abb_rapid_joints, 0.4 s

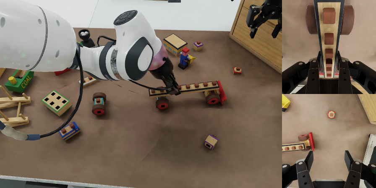R joints 16 7 -11 -96 -1 102 4, 597 -318 253, 0 0 -100, 6 -100 0, 66. L joints -12 20 -30 -116 -21 152 -120, 508 -60 74, 6 -45 -89, 98 18 -2, 32. Camera -7 -2 703, 61 9 -79, 9 -100 -4
T_ROB_R: MoveAbsJ [15.6,6.5,-11.1,-96.5,-1.1,102.5,4.3], vmax, fine, tool0;
T_ROB_R: g_MoveTo 65.5;
T_ROB_L: MoveAbsJ [-12.2,20.0,-30.1,-116.5,-21.1,151.6,-120.4], vmax, fine, tool0;
T_ROB_L: g_MoveTo 31.8;

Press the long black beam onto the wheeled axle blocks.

T_ROB_R: g_MoveTo 65.7;
T_ROB_L: MoveAbsJ [-12.2,20.5,-30.1,-116.1,-20.8,151.3,-120.4], vmax, fine, tool0;
T_ROB_L: g_MoveTo 0.0;
